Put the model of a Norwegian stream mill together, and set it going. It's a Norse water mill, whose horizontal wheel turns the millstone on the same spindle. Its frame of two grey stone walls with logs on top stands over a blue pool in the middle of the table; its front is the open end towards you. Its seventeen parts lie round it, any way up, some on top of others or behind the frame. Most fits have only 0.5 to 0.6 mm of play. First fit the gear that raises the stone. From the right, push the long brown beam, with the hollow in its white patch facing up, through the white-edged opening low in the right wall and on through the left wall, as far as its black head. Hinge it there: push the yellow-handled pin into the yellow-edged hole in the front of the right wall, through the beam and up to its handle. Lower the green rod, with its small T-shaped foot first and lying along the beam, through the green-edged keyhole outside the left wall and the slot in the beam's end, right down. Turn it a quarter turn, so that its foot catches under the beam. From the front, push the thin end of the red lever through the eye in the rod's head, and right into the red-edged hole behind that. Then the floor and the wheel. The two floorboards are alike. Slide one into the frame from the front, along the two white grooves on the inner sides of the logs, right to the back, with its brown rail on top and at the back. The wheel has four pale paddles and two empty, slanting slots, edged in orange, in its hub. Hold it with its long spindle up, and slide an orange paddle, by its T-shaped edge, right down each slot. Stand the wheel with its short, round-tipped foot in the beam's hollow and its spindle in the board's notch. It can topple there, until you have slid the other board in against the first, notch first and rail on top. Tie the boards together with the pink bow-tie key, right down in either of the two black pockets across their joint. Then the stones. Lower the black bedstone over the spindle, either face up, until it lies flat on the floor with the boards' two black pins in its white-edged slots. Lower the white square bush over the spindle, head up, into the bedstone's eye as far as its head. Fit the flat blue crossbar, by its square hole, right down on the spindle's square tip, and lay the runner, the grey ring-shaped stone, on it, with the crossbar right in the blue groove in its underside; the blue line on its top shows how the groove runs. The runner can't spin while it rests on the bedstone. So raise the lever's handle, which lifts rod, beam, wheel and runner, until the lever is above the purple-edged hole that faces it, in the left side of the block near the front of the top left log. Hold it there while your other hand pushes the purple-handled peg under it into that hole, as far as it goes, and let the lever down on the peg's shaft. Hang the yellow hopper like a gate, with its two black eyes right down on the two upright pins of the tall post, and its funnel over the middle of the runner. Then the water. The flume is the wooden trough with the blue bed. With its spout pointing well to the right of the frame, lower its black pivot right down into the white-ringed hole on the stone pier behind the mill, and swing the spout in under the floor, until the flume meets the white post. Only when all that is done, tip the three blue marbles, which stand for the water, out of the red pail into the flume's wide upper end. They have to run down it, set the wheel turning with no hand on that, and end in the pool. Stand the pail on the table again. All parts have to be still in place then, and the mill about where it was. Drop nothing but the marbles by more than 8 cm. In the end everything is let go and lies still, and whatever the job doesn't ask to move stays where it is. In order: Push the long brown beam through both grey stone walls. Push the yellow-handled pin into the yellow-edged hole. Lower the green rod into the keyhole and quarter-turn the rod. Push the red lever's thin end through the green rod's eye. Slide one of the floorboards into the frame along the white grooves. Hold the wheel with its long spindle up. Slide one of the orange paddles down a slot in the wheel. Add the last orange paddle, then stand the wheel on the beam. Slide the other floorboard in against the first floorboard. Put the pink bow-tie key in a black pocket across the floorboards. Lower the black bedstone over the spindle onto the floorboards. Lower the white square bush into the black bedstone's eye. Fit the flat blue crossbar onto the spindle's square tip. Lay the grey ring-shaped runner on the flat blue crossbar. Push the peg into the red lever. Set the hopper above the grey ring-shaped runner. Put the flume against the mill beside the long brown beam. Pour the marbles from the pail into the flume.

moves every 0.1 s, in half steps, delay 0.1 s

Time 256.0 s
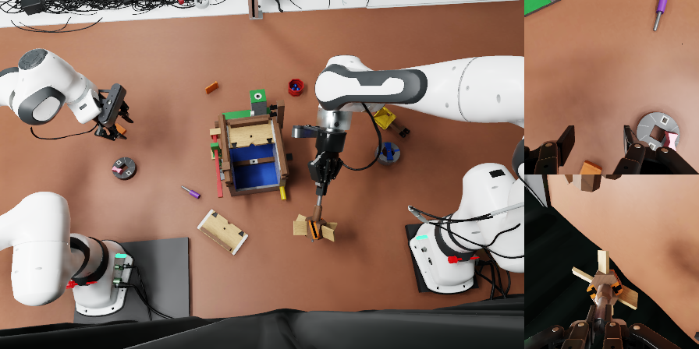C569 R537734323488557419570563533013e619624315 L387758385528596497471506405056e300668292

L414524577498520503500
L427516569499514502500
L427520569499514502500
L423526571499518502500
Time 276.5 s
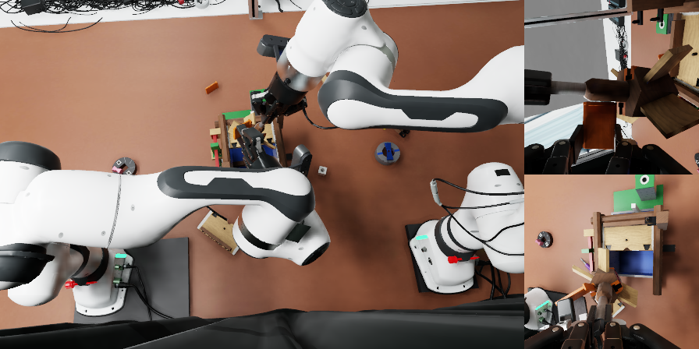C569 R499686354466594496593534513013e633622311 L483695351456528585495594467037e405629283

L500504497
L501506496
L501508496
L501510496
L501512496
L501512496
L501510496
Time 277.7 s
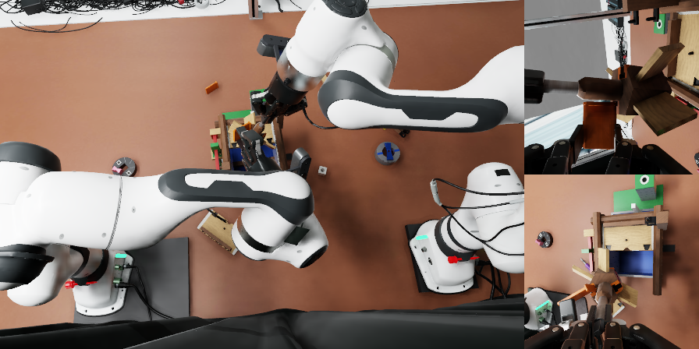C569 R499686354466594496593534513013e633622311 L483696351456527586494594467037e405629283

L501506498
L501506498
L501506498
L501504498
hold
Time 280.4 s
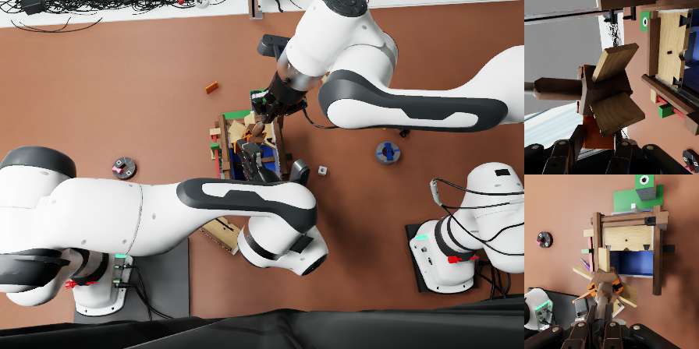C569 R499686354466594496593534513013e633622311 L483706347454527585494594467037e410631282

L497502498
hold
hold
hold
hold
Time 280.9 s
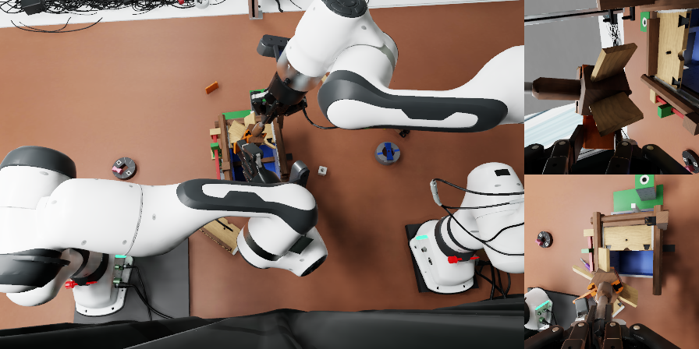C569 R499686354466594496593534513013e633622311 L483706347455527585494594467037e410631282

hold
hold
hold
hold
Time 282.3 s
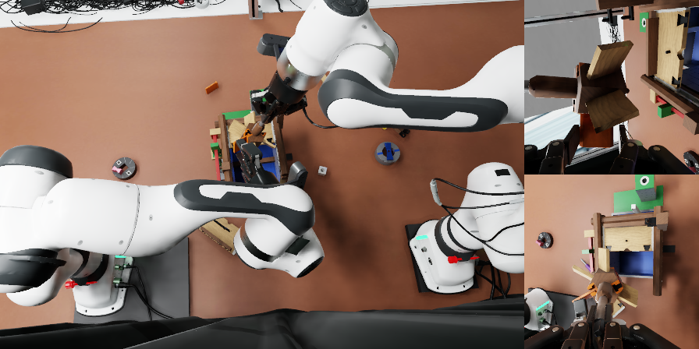C569 R499686354466594496593534513013e633622311 L482707347456527586493594467046e409631282

R501502496 L506498502
R501502496 L506498502
R501502496 L506498502
R501502496 L507498500
R501502496 L506498499
R501502496 L506498499
R501502496 L513494485
R502504497 L519490469
R501504498 L526484450
L527478434
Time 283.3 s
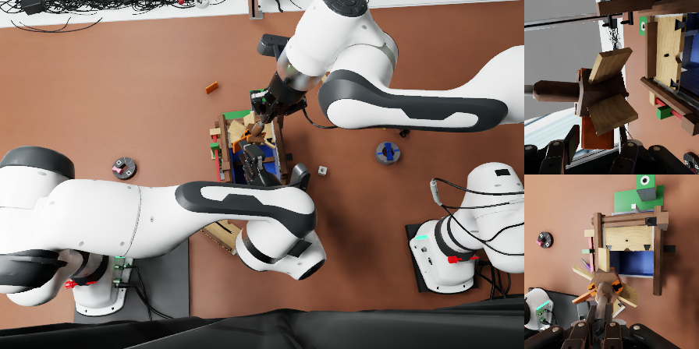C569 R499686354466594496593534513013e633622311 L485706346457527586493594467046e409631282

L499480426499500492478
L468486424495502482478
L431500456495502477481
L400508488494502471491
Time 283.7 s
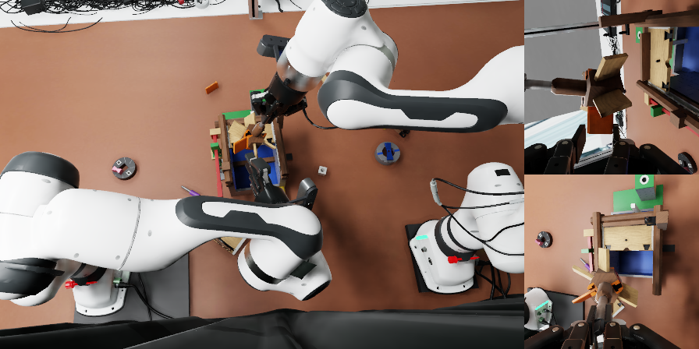C569 R499686354466594496593534513013e633622311 L488704337461529587495594467029e408631280

L384520516492506470500
L402522517492504477500
L403530527490506476500
L407536535490506473500
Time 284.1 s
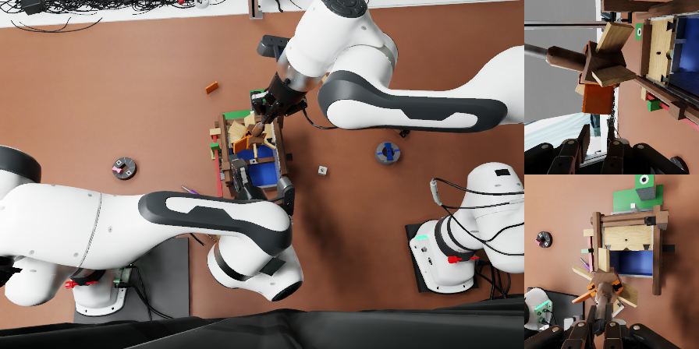C569 R499687354466594496593534513013e633622311 L478705338466533588504594466024e396626281

L404542545490508469500
L420532537493506475500
L422532541491508474500
L424534545491510471500
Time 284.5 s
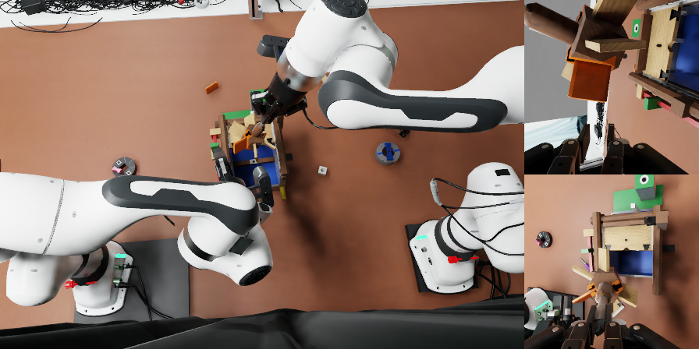C569 R499687354466594496593534513013e633622311 L468709344471540587512592462024e382623282

L420540551490510469500
L431534539491508474500e389502495
L431536539491508474500e390506493
L434538542491508471500
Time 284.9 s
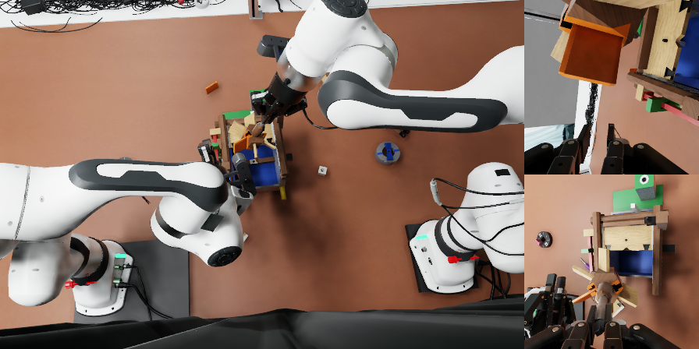C569 R499687354466594496593534513013e633622311 L460714353479545587520589458024e370622283

L429544548490508469500
L440538533491506474500
L439540535490506473500
L443542538489506470500
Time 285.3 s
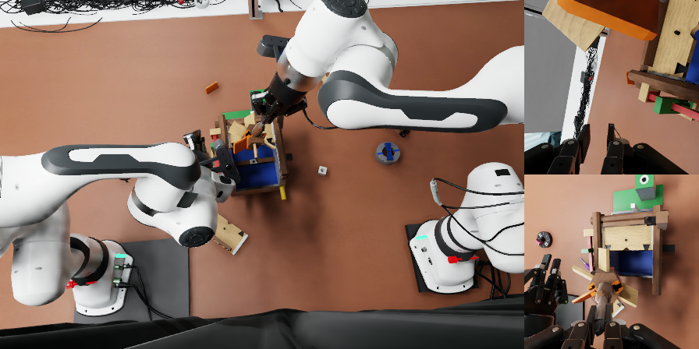C569 R499687354466594496593534513013e633622311 L453718361487549586527585455024e360623282

L439550548486506468500
L448542532487504474500
L449544530487504474500
L457544533486506471500
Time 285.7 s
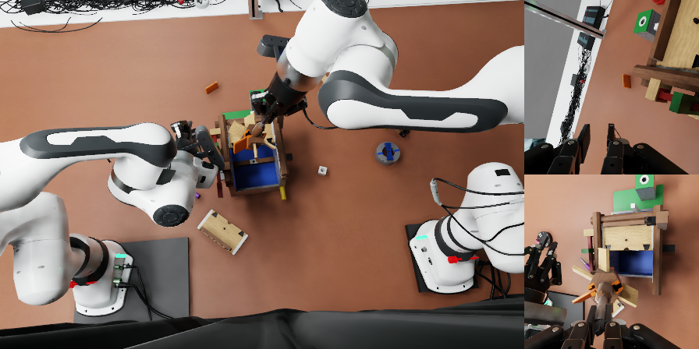C569 R499686354466594496593534513013e633622311 L446723371494554584534580451024e352625282

L453552543486506468500
L460544528487502474500
L462546530485502472500
L470548532484504471500
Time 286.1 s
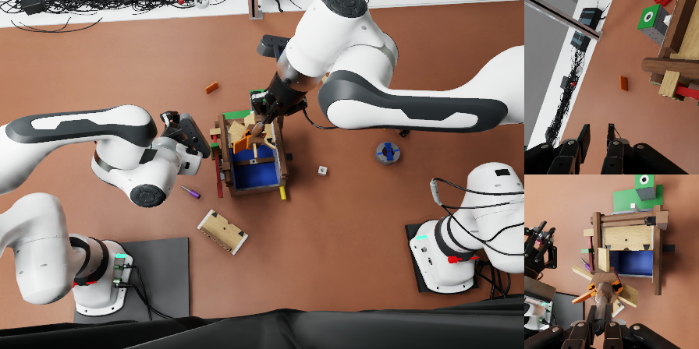C569 R499686354466594496593534513013e633622311 L439728380502557582540575447024e348626282

L466554545483504468500e511496512
L473548532484500474500e516494512
L477552540483500476500
L485554548481502475500
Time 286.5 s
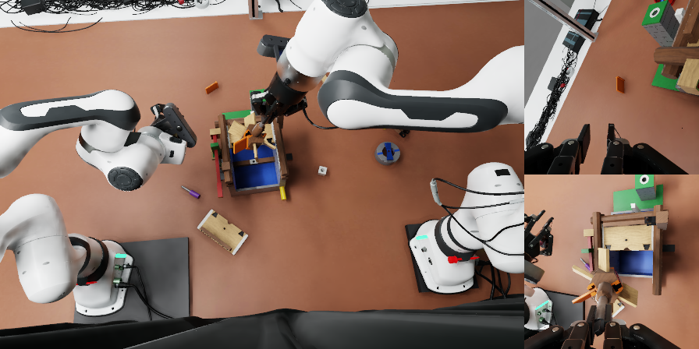C569 R499686354466594496593534513013e633622311 L433733387511560579546567442024e347626283

L485560563481502472500
L489552551483500478500
L495554553482498477500
L504556554480500476500
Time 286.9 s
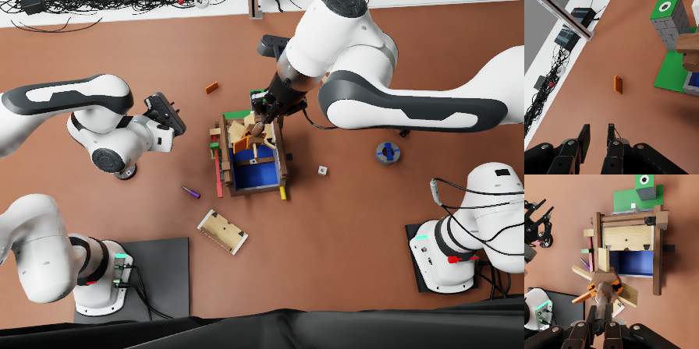C569 R499686354466594496593534513013e633622311 L428739396519563575551559437024e352625289

L503562566480502473500
L503550551482500480500
L506550558481500482500
L509552563478500479500
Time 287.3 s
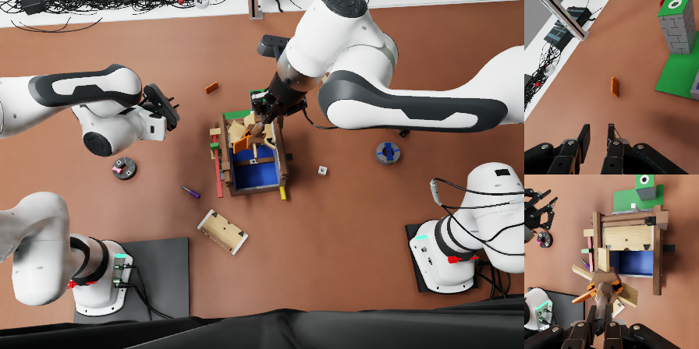C569 R499686354466594496593534513013e633622311 L426746404527565571555550433024e361625300

L505558572476500475500e456552628
L503550561479500478500e430554617
L501566564472500473500e386580640
L505588562468504470500e359606658
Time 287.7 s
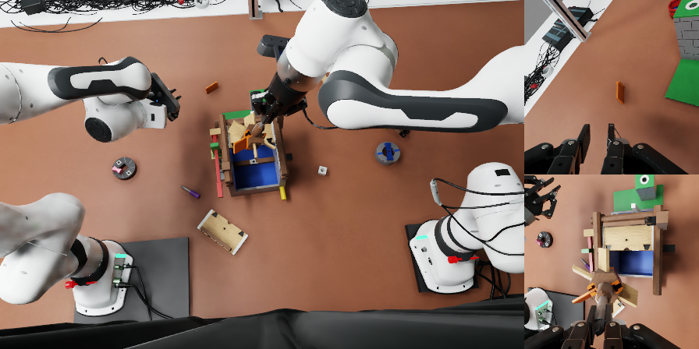C569 R499686354466594496593534513013e633622311 L426748414530565570557547432024e364628309

L514604556463506466500
L523594533468506470500
L540590533468506470500e392626625
L554584538469508468500e418630616
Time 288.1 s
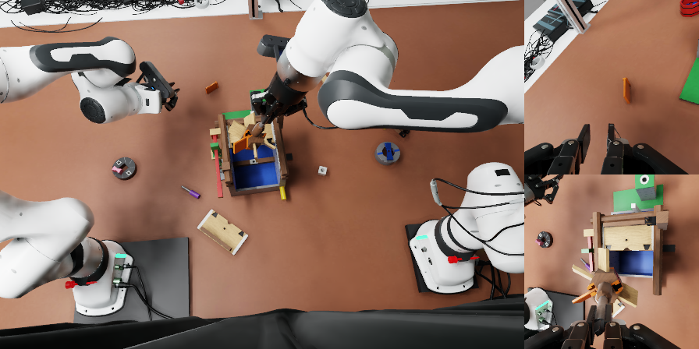C569 R499686354466594496593534513013e633622311 L423757425536568564560535428024e350638325

L561582548469508468500
L554570538474506472500
L560570533474506474500e484608589
L565566526476506475500e498598579
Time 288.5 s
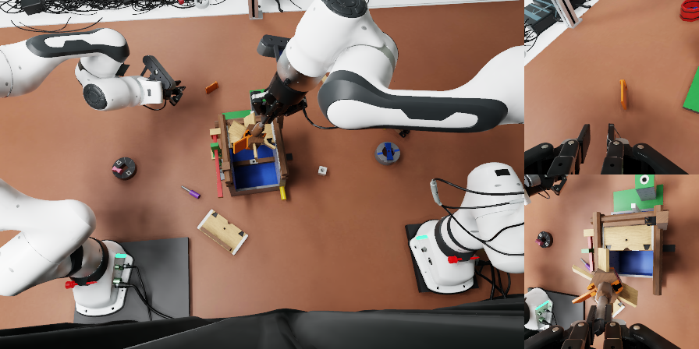C569 R499686354466594496593534513013e633622311 L426765432543570556562523424024e343652338

L564562523477506477500
L561560521479506478500
L552548510481504482500
L548542505482504485500
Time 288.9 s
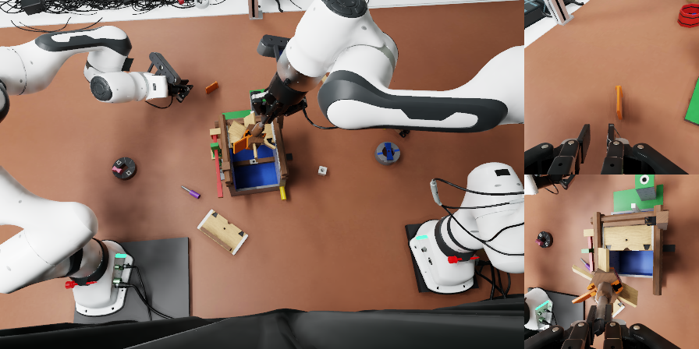C569 R499686354466594496593534513013e633622311 L431771437549570551561514422024e343661345

L543538501483502486500
L542534500485502487500
L540534496485502487500
L538534495485502487500
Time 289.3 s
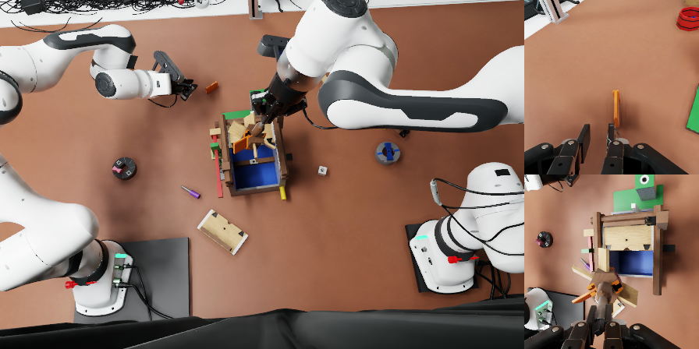C569 R499686354466594496593534513013e633622311 L435774440552570548561509421024e345665349

L536536494484502488500
L536536494484502488500
L535532493485502490500
L533528491488500489500
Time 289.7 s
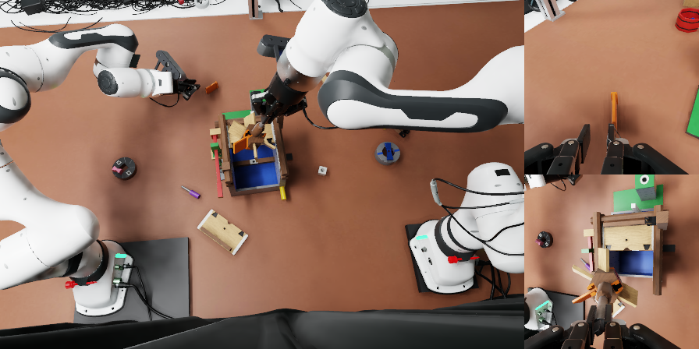C569 R499686354466594496593534513013e633622311 L436776441554570546560506421024e347668352

L528524488490500490500
L524522487489500492500
L522520486489500492500
L522518486489500492500
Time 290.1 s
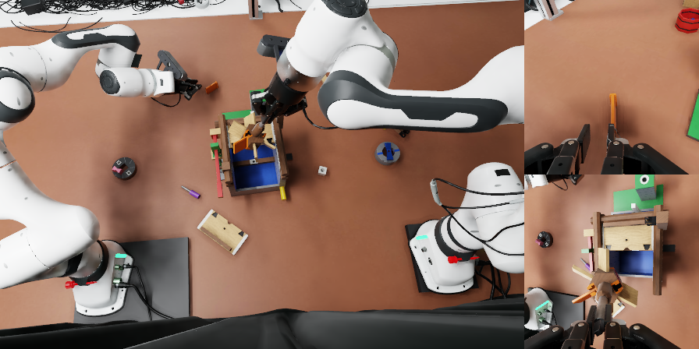C569 R499686354466594496593534513013e633622311 L438777441555570545560504420024e348670353

L521518488490500493500
L513514492493500495500
L508508496
hold
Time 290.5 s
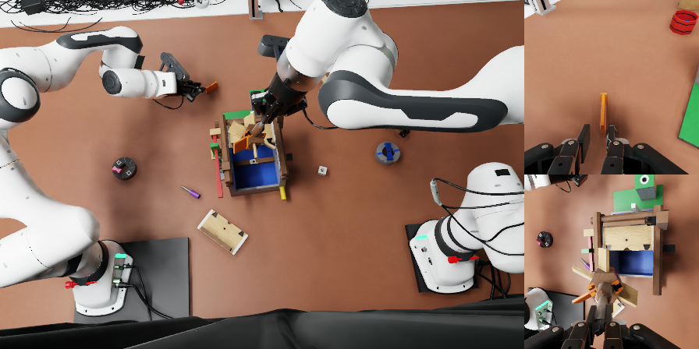C569 R499686354466594496593534513013e633622311 L440779440557571542560499420024e350671354

L497496500
L496496502
L497496500
L497498498
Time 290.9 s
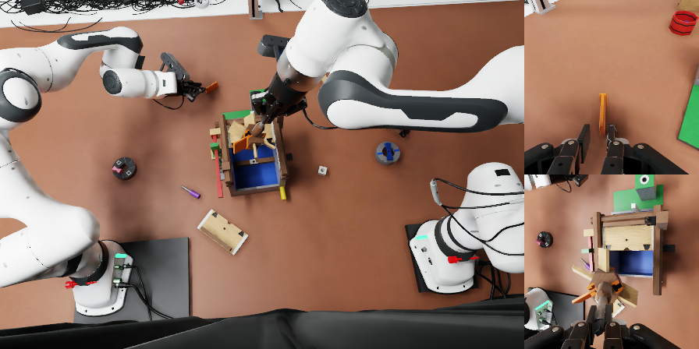C569 R499686354466594496593534513013e633622311 L441779440557570542560498420024e350672354

L497498498
L497498498
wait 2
L497498498
L501502498
L504506501503498502500
L511512505
L516520509
L520526514
L525532517
L521528519
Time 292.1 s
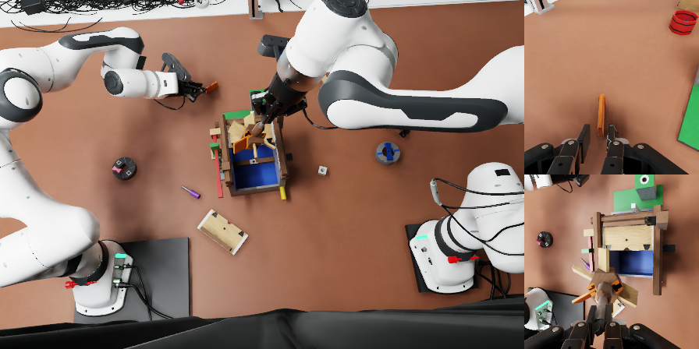C569 R499686354466594496593534513013e633622311 L442780440557570542560499420024e350673355

L518530523
L516528526
L516528526
L514528525
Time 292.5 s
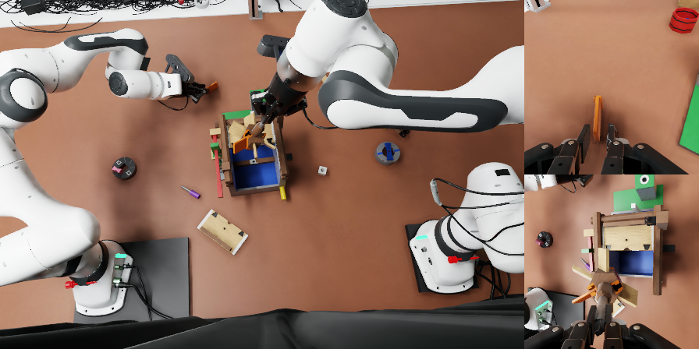C569 R499686354466594496593534513013e633622311 L444782441557571542560499420024e352675356

L514526525
L514526525
L514526525
L514522522
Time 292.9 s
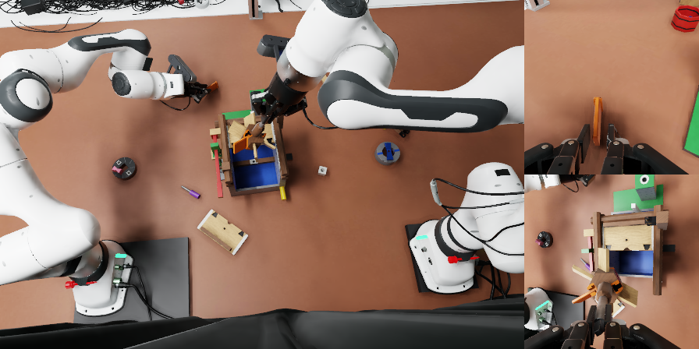C569 R499686354466594496593534513013e633622311 L445784442557571542560499420024e353677357

L511520520
L507516517
L506514516
L504514515
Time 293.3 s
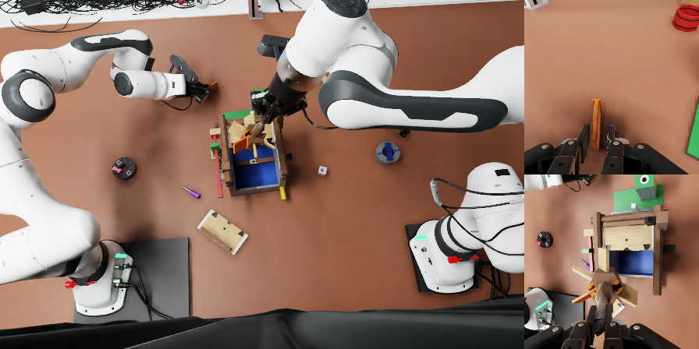C569 R499686354466594496593534513013e633622311 L446785442557570542560499420024e354678358

L504514515
L505512513
L504508508
L504504505
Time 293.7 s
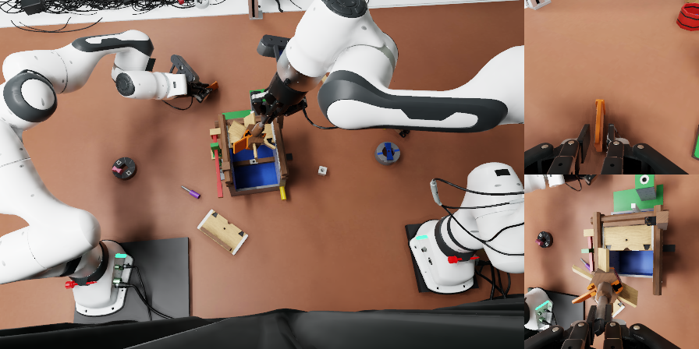C569 R499686354466594496593534513013e633622311 L446787444556570543561500421024e354679358

hold
hold
L500496500
hold
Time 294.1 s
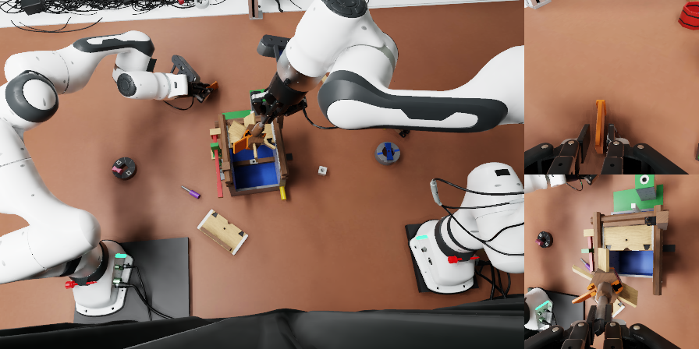C569 R499686354466594496593534513013e633622311 L447787444556570544561500421024e354680358

hold
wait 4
L497500498499500502476
L497500498499500502476
L497500498499500502479
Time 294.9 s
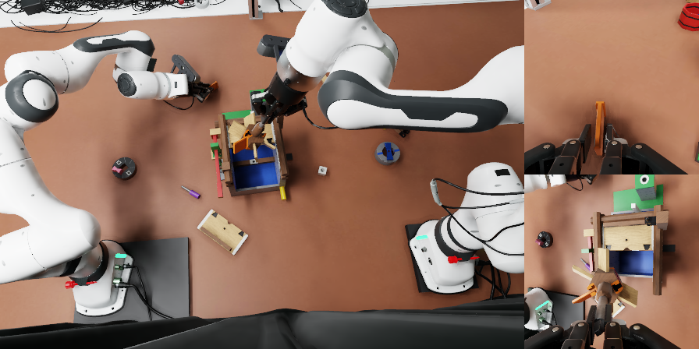C569 R499686354466594496593534513013e633622311 L447787444556570544561500421016e354680358

L497500498499500502489
L497500498499500502494
L497500498499500502494
L497500498499500502494
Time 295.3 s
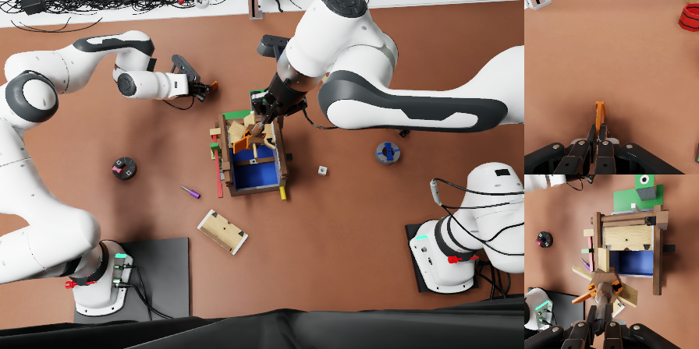C569 R499686354466594496593534513013e633622311 L447787445556570544561500421007e354680358

hold
hold
hold
hold
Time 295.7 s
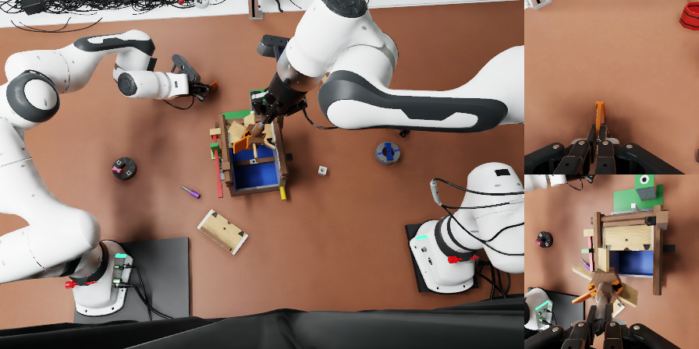C569 R499686354466594496593534513013e633622311 L447787445556571544561501421007e355679358

L501500496
L501500496
L501500496
L501500496
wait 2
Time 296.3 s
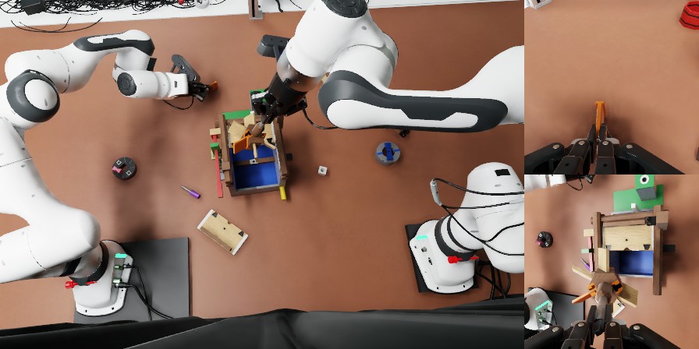C569 R499686354466594496593534513013e633622311 L446787445556571543561501421007e355679358

hold
R502508487508484499490 L501480498
R502516472516470499490 L503462500
R505524462521458498490 L506436502502498497494
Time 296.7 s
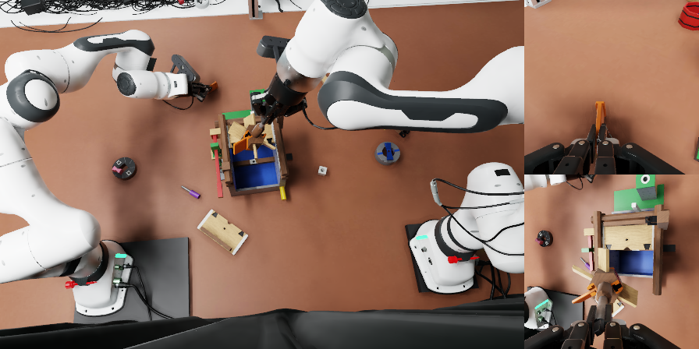C569 R499687353466594496593534516013e633622311 L447786444556571543561499421007e355678358

R507526456526452498490 L509416504506494495494
R509524460524452500490 L524404497511488491494
R508522464524454500490 L531402490516482487494
R510518473522460501490 L529416486516480487494e388506465
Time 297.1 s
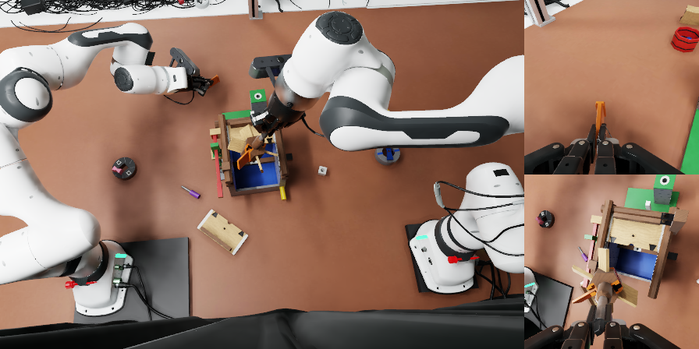C569 R499691346468595498587530538013e635622310 L450775444558567546563498422007e353674356

R509516477520464499490 L530424475518478485494e379530466
R508516479520464499490 L535428471519478484494
R506516477520464499490 L542426468521478481494
R504512483516472499490 L533440481517482483494e412570482
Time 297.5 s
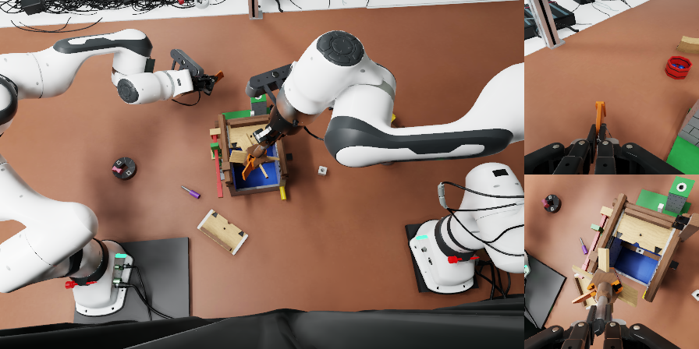C569 R500694341469595501579526555013e637622310 L456765439557560556570500429007e340673351

R504512483516472499490 L532436479518486485494e427562483
R504512483517470500490 L532430476520488489494
R504514481520466499490 L536422469521490491494
R505510486516472499490 L527430480520490492494e454542485
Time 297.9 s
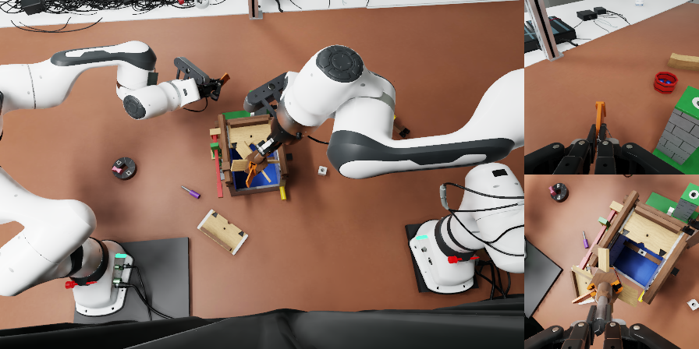C569 R501696338469595502571521567013e638622310 L462759432557554562573500432007e333678349

R506510485516472499490 L525428476514498500494e472510485
R503510485516470499490 L524426470510506507494
R504512481518466498490 L524422463505514513494
R502510487516474499490 L513434478507510515494
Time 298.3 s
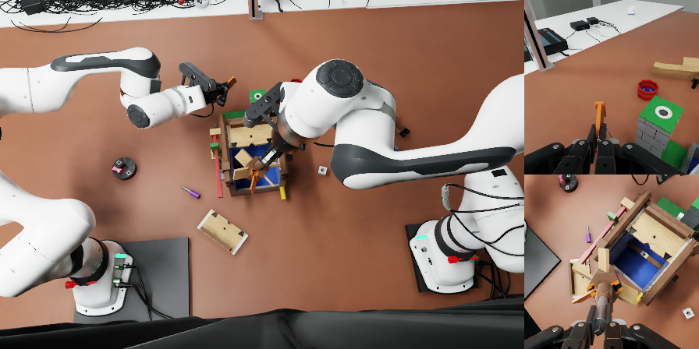C569 R501698334470595504562516577013e638622310 L469752424559553561571502430007e331677348

R503510485516472499490 L513436468506514516494
R503512485517470500490 L515436454503518520494
R504512481518466498490 L520432443504522522494
R504510488516474499490 L513440460506516519494e528414464
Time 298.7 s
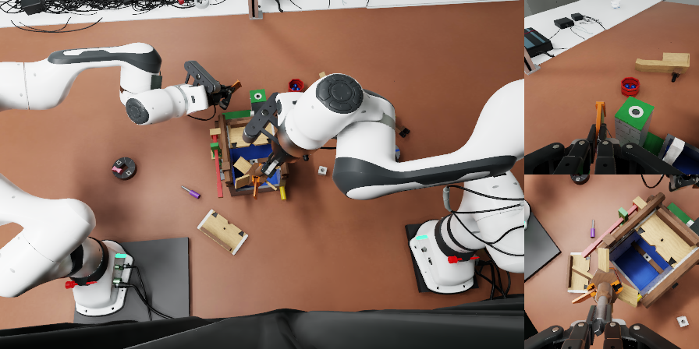C569 R502701330470595506552511585013e639622309 L473746416560558555565504424007e334669345

R503510485516472499490 L514442456506518519494e534410458
R503510485517470497490 L515446447503520520494
R503512482518466495490 L518444437501524523494
R502508487514472498490 L511452454505518518494
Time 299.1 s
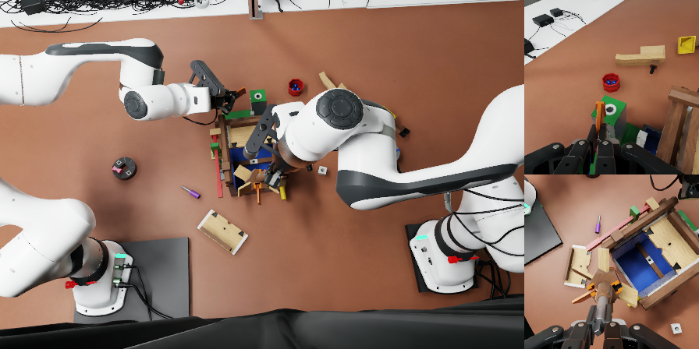C569 R502703327471595508540505591013e639622309 L477740406561564547557507418007e339658341

R502508487516472499490 L509452450506518519494e540416440
R502510487517470497490 L510454441503520520494
R503512482520466497490 L511452429499524522494
R502508487514472498490 L502462448503520517494
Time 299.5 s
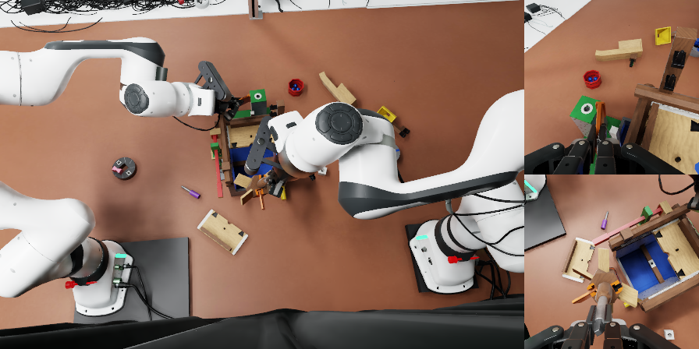C569 R503705323472595509528499596013e639622309 L481735396560570539548508413007e345647335

R500510486514472498490 L500464444503522517494
R502510487517470497490 L503466433500524517494
R502512484518466495490 L508462420497528518494
R501508488514472498490 L502470438498522516494
